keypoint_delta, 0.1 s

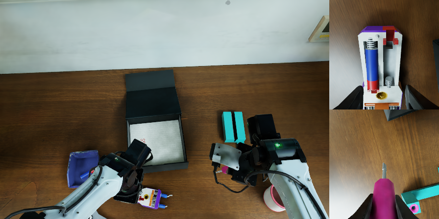R 180 776 218, -27 95 13, 27 -6 96, 21. L -112 879 178, 4 100 0, 20 -1 98, 39. Camera 941, -1 88 47, 100 1 0

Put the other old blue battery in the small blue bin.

R533476544546508498549512469 L493503491511500483514498501
